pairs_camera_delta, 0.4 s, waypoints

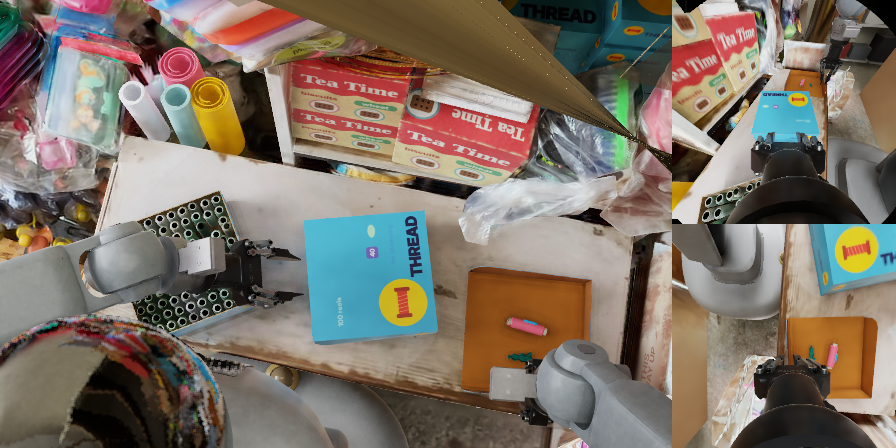R 287 261 1284, 0 23 97, 11 -97 23, 21. L -60 79 1253, 69 11 72, 9 97 -23, 52. Camera 1334, 0 -23 -97

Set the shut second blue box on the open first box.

R: position x=-2 y=+0 z=+0 rotation rx=+0.1 ry=+0.0 rz=-0.1 grip=+5 | L: position x=+0 y=+0 z=+0 grip=+18
